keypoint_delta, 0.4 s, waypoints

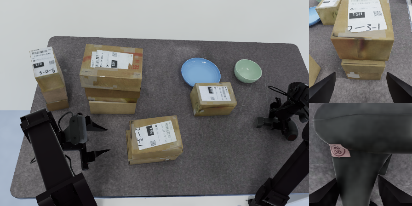R 617 884 501, -1 100 2, -13 2 -99, 48. L -78 716 312, 81 52 28, 23 17 -96, 64. Camera 911, 9 84 54, 99 -11 0

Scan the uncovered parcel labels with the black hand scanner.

R500504496498502448509499536 L500499500500502495499501504
